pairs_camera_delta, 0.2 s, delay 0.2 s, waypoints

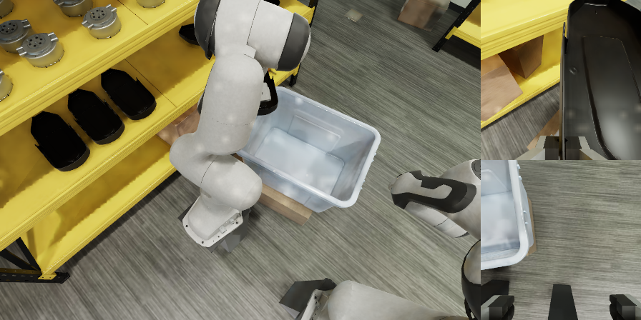R 537 147 837, 0 42 91, 78 56 -27, 76. L 17 -233 1095, 1 0 100, 98 -18 -1, 4. Camera 1377, 0 -42 -91

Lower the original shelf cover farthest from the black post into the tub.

R: position x=+0 y=-1 z=+0 rotation rx=-0.1 ry=-0.5 rz=-0.3 grip=-1 | L: position x=+123 y=+45 z=+12 rotation rx=-4.7 ry=+5.6 rz=+40.5 grip=-4
